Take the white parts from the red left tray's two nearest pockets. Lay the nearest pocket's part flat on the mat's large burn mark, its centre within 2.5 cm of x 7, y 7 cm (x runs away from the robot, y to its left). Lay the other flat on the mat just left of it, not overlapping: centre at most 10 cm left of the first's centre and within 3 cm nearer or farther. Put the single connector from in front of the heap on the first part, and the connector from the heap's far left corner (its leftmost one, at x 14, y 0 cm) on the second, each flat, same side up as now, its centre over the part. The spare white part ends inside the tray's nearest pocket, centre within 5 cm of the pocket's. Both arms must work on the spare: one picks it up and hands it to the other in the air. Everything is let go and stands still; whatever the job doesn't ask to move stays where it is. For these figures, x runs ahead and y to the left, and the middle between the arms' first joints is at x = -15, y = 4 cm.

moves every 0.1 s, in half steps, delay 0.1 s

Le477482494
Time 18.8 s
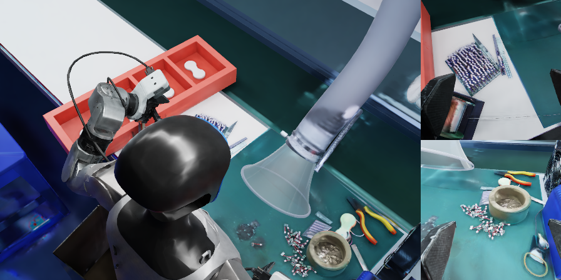C553 R542717327558532575580500439083e486683261 L481699415573561530541495409082e432693373

Le456462487
L503494497e445444484
L510486499501504493500e449438483
L511484500503502492500e460444486
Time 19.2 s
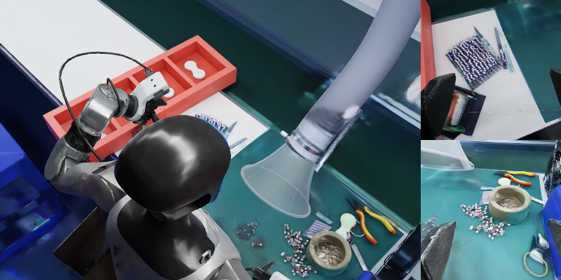C553 R542717327558532575580500439083e486683261 L479701415571565529542496409082e427688371

L511482503503500492500
L506484506503500494500
L499492507
L494498506
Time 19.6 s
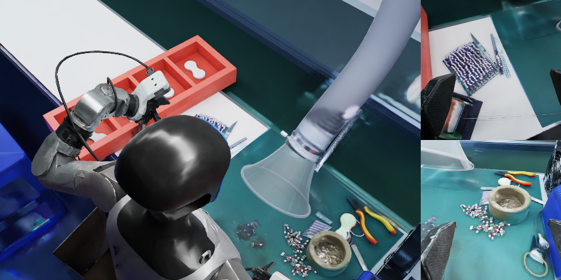C553 R542717327558532575580500439083e486683261 L481699415573561529541495409082e423683370

L497500503
hold
hold
hold
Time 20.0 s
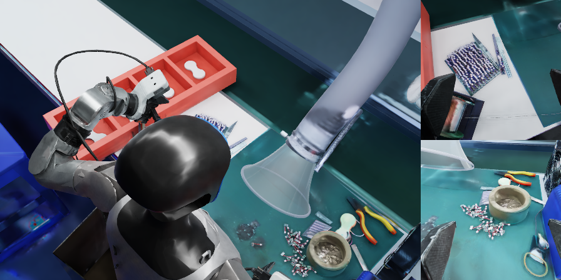C553 R542717327558532575580500439083e486683261 L481699415573561530541495409082e423682370

hold
hold
R497506508499496501500 L493504507500494500500
R493512516497490503500 L486508514500488500500
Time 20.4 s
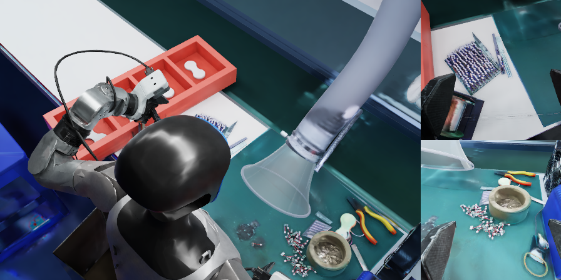C553 R542717327557531576580500440083e487684262 L481699415573561530542495409082e423682369

R487532535491478508485 L467520532497470500500
R480550548487468513485 L453532546496458501500
R479566555480462517478 L426548565493438501490
R477576551474462517485 L408558577492424500490
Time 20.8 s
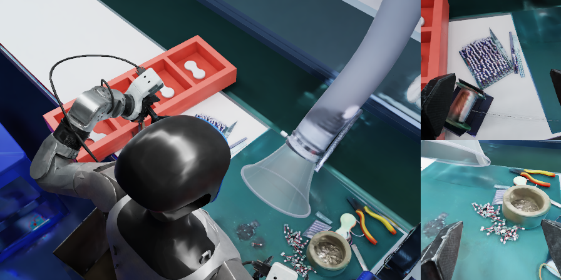C553 R540722336543537582588501453063e494690263 L474703423565561545561493421079e424687368

R471580548470460515477 L385572583489408503488
R466582545467460513484 L372576581487402504493
R460576539469462508486 L362576569486396506489
R455572534469466506493 L357572557484394507492
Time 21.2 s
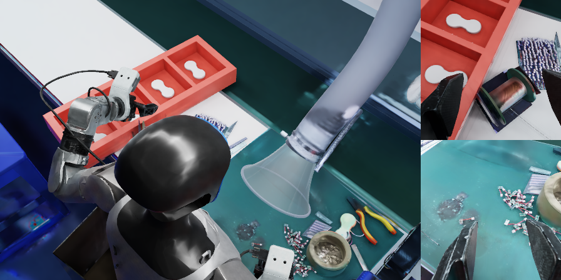C553 R536732345523550584596502473040e504698267 L457713436537564567591489460066e430694368

R457556525475476503500 L360566535482394507489e559534526
R463544520479482501500 L364560519477394508492e558520533
R474528511486490500500 L381548497476398507493
R486516508492492500500 L400538484476404501500
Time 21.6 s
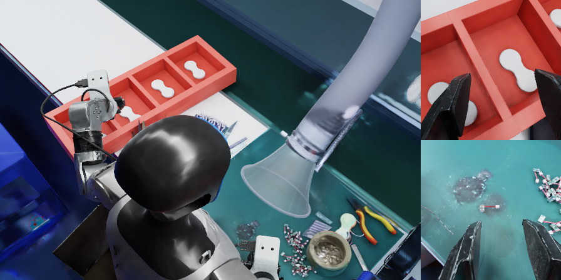C553 R529742349509562578599500488036e509702272 L431724443484573567594491532053e442700374

R494508503 L415532468476418504500
R500504503 L429526463476430504500
L453516467482450504500
L469508474486462503500
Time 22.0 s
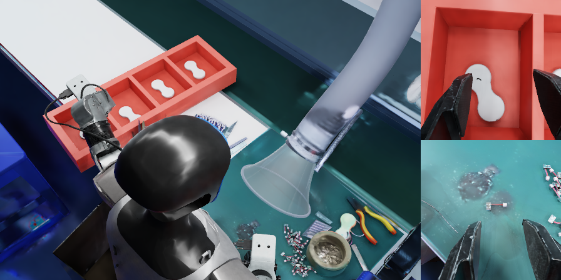C553 R528743350508563577599500489036e510702273 L419730438460581543570497571052e450700380

L480498486491476506500
L489494494496488507500
L494488503500496508500
L499486507501502507500
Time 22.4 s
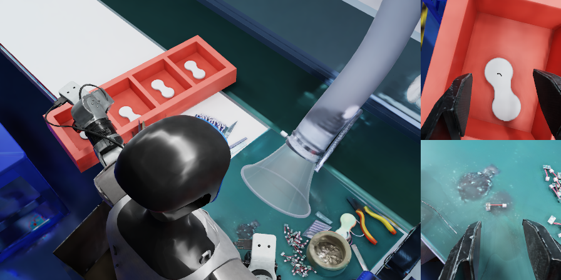C553 R529743350508563577599500489036e510702273 L416732435455583534560500580051e452699381

L503486508501504507500
L504486510501506507500
L504486510501506507500
L504486510501506507500
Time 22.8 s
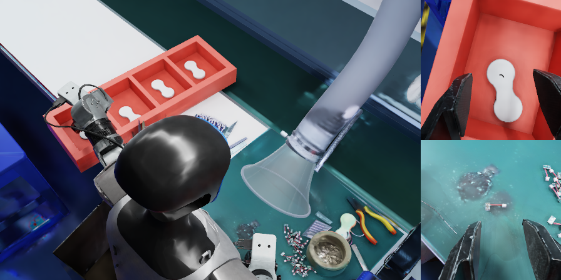C553 R529743350508563577599500489036e510702273 L416732434455583534560500580051e452699381

L504488510501504507500
L501492507
L501494504
hold
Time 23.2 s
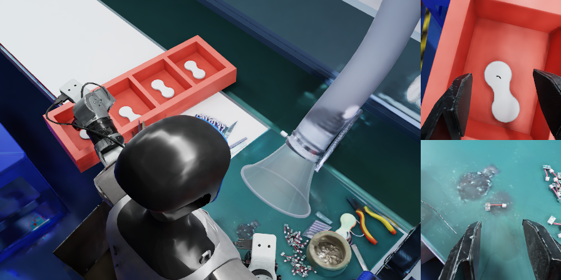C553 R529743350508563577599500489036e510702273 L416730436453581535561502579051e452699382

hold
hold
hold
R499502510 L497510500
R498506518 L496520501
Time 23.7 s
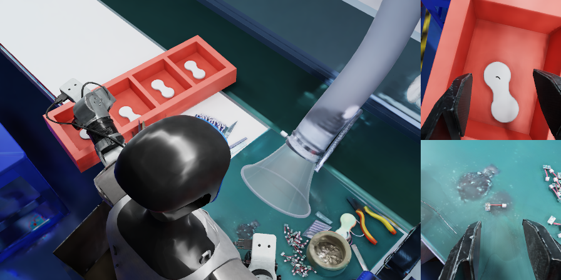C553 R529743350508563577599500490036e510703273 L416730436453581535561501579051e452699381

R498510530 L494538500500500497500
R497514534 L494552497
R497516528500502500500 L497558497
R498518518 L500558497
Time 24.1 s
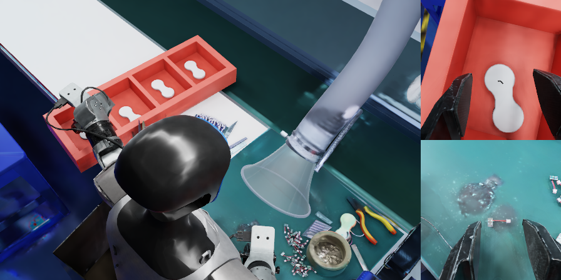C553 R528744355508563577599500490036e511705277 L415735436453581535561501579051e451700380

R500518508 L503548497
R500514508 L501542496
R500512503 L500530494
R500512503 L499524496
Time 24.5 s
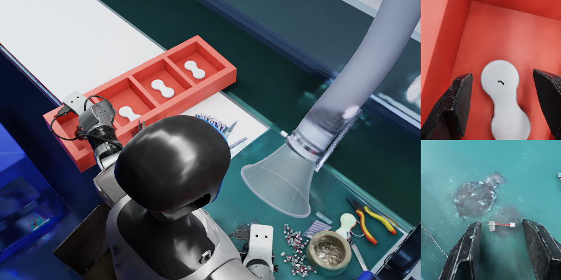C553 R528747357508563577599500489036e511706279 L415742436454581536561500579051e451701379

R499510499 L500516494
R500510497 L500512494
R500510494 L497506494
R499510493 L497506494
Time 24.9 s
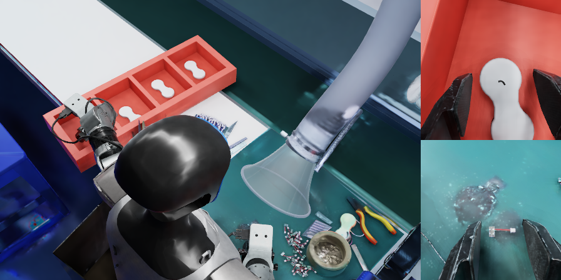C553 R528747358508561579599500490036e511706280 L415744436454581535561500579051e450701379

R499510493 L497506494
R499510493 L499506496
R499510493 L499506496
R499508493 L500504497
R499508493
R499508493
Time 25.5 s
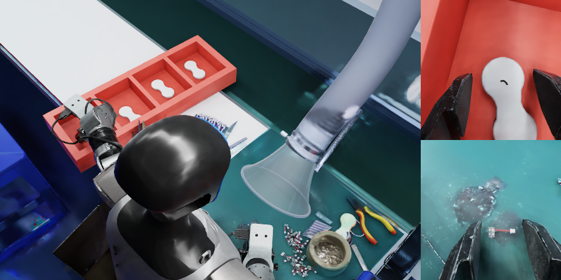C553 R528747358508561579599500490035e511706280 L415744436454581535561501579051e450701378

R497508494
R499502493 L501504499500500500494
R499498490 L501508499500500500494
R499498493 L500506500500500500495
R499500496 L500506497
L501504496
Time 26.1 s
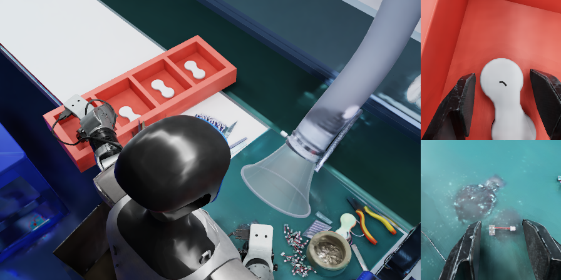C553 R528747358509562578599500489035e511706280 L415745436454581536561499579045e450701378

L501504496
L501504496
L501504496
L501504496
L501504496
L501504496
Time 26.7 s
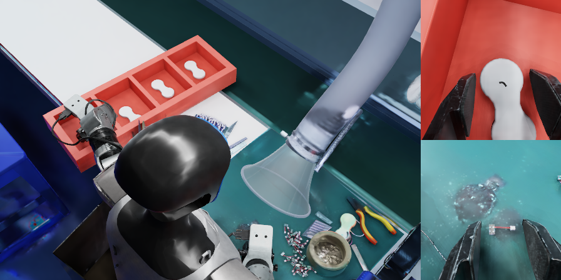C553 R528747358509562578599500489035e511706280 L415745436454581536561499579045e450701378

L500504497
L501504499
L501504499
R500500500499500499494 L501502499
R500500500500500500494 L501500499
R500500500500500500484 L501500499497500500479
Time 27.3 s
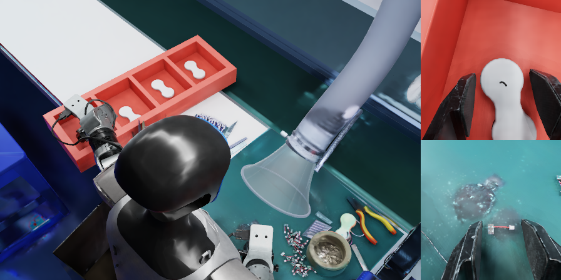C553 R528747357509562578599499489031e511706280 L415745436454581536561500579045e450701378

R499498501500500500486 L501500499497500500479
R500500500500500500492 L500500497499500501487
R499500501500500500495 L499500499500500500487
R499498501500500500495 L500500500500500500487
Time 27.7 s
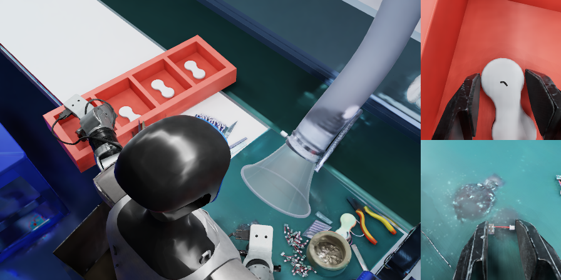C553 R528747357509562578599499489023e511706279 L415745436454581536561500579037e450701378

R499500501500500500495
R499490496500500500505 L497492503
R499482493 L494482506
R504476479506486500500 L494454508
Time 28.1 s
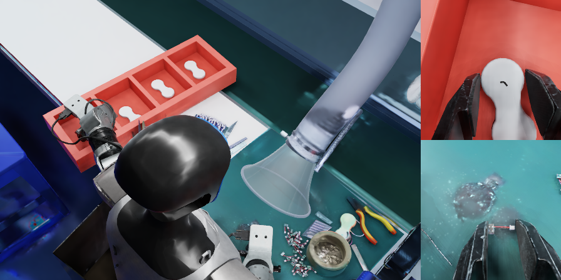C553 R528747356509563577599500489022e512705279 L415744435454582534562502579037e450701379

R513470473511474500500 L493428513
R519466468517464500500 L497414520510502499490
R521460470521462502500 L500416520511504500490
R521460476523466500500 L521432524514524503490
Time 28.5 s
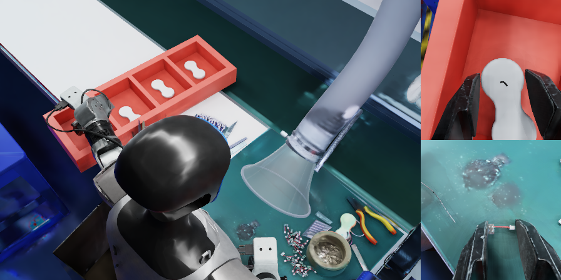C553 R528746348495563577600501506022e516702272 L415736435454583532563504578037e450699380

R520464480521472499500 L538442533518540504490
R517470492518482499500 L568446540523566509490
R516474499516488499500 L595446544525586509490
R514480506510494499500 L621442535525600509490
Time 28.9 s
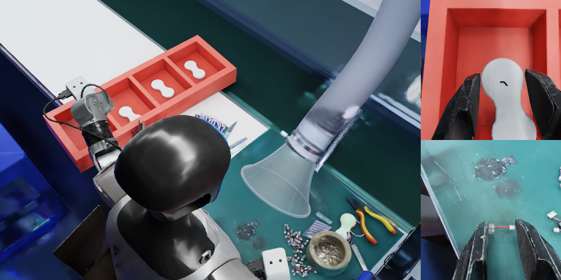C553 R530743343480557580597503523022e521698268 L422728439464578552584503554037e446700377

R514482509508498497500 L638436526525604509490
R513482510508500497500 L657436505524608507490
R513484510508502497500 L663436488521608507490e432468474
R513484510507502496500 L667450464516604507490e438462480
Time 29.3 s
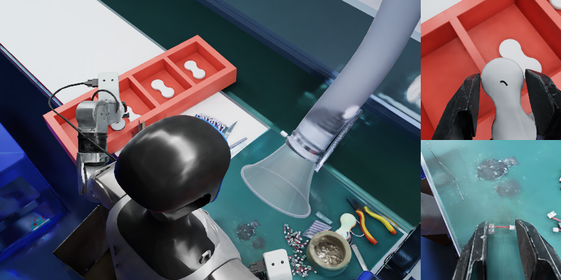C553 R530742343478556580597503524022e522697268 L444721439498571570600508495037e437699371

R513484510507502496500 L670462447510600504490
R508486509507500496500 L663486426504594501490
R506488509506500497500 L650498416501590504490
R503492506 L635516403499584504490
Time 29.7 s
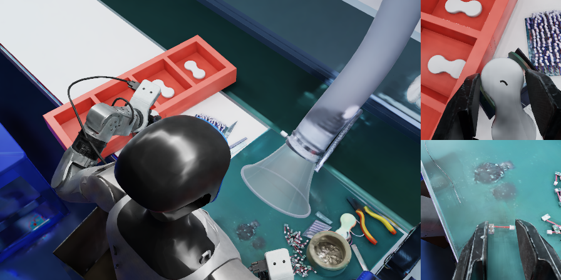C553 R531741344479555581597501524022e522697268 L470720426533572561580512442037e430694369

R503496503 L622524399499578507490
R501500501 L605536390496574507490
L597540385493574507490
L587544377491574506490
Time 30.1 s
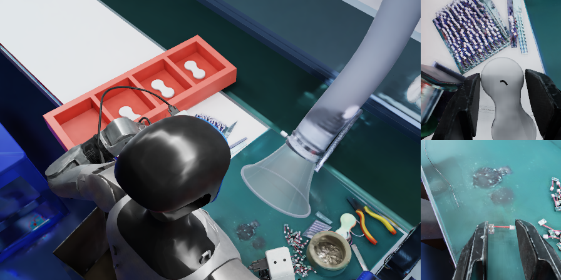C553 R531740345480554582597501524022e522697268 L487727408550577539549512414037e429691370

L580546370491574506490
L571546365492574503490
L567546360489576503490
L556532386490564499490
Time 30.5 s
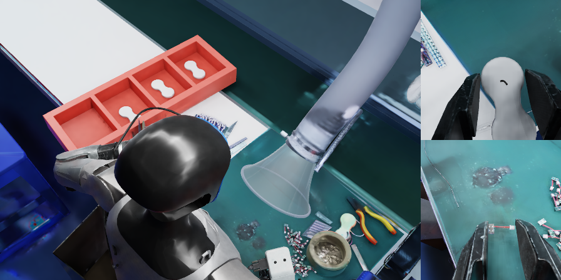C553 R531740345480554582597501524022e522698268 L500736385557582510507507400037e432691375

L543522413492552500490
L534514432493540499490
L536510439494538497490
L548506441493542496490
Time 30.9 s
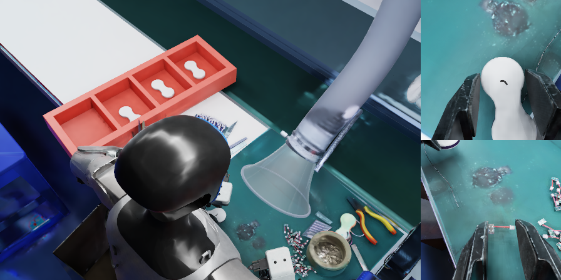C553 R531740345480554582597501524022e522698268 L507741368555582485472501404037e442694380

L561504442493546496490
L568504464494536497490
L567506485496524499490
L564506510497510497490
